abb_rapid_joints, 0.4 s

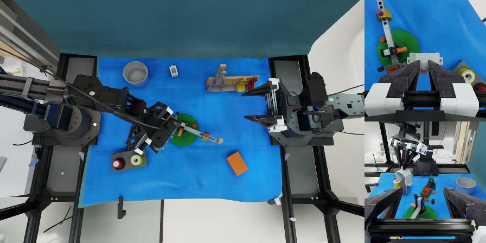R joints 1 -53 68 1 -15 -1, -5 -178 292, -1 100 -2, 100 1 0, 63. L joints -6 -7 16 -17 57 36, -90 75 220, -28 -40 -87, -82 58 0, 12. Camera -167 21 772, 23 -2 -97, 0 -100 2
T_ROB_R: MoveAbsJ [1.1,-53.2,68.3,1.3,-14.6,-1.3], vmax, fine, tool0;
T_ROB_R: g_MoveTo 62.8;
T_ROB_L: MoveAbsJ [-5.9,-6.7,15.8,-16.9,56.6,35.6], vmax, fine, tool0;
T_ROB_L: g_MoveTo 11.9;

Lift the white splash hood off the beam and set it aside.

T_ROB_L: MoveAbsJ [-12.9,-0.4,16.7,-17.6,48.3,36.6], vmax, fine, tool0;
T_ROB_L: g_MoveTo 0.0;
